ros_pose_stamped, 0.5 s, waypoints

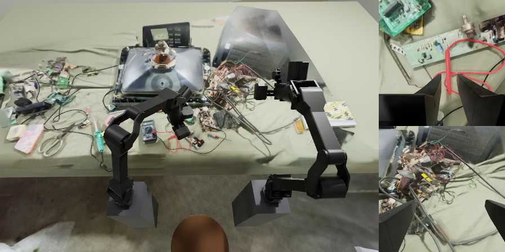R 357 -304 274, 75 2 -67, 2 -100 -2, 86. L 307 90 68, 6 -6 -100, -91 -42 -3, 19. Camera -199 40 874, 54 -1 -84, -2 -100 0
right_pose: {position: {x: 0.3567, y: -0.3043, z: 0.2737}, orientation: {x: -0.913, y: -0.005, z: -0.408, w: 0.011}}
right_gripper: {position: 0.0860}
left_pose: {position: {x: 0.3073, y: 0.0903, z: 0.0676}, orientation: {x: 0.841, y: -0.540, z: 0.041, w: 0.009}}
left_gripper: {position: 0.0194}

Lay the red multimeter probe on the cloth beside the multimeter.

right_pose: {position: {x: 0.3567, y: -0.3045, z: 0.2735}, orientation: {x: -0.913, y: -0.005, z: -0.408, w: 0.010}}
left_pose: {position: {x: 0.3085, y: 0.0911, z: 0.0183}, orientation: {x: 0.860, y: -0.508, z: 0.034, w: 0.021}}
left_gripper: {position: 0.0192}
